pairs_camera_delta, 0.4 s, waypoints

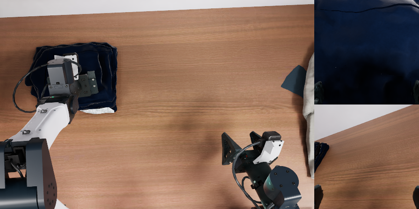R 221 86 778, -27 -75 60, 91 1 41, 91. L -255 -80 926, -9 -36 93, 99 -14 5, 91. Camera 910, -1 -36 -93

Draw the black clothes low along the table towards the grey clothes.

R: position x=-42 y=-23 z=+6 rotation rx=-9.9 ry=-3.7 rz=-1.6 grip=-8 | L: position x=+111 y=+79 z=+0 rotation rx=-7.3 ry=+1.5 rz=-0.4
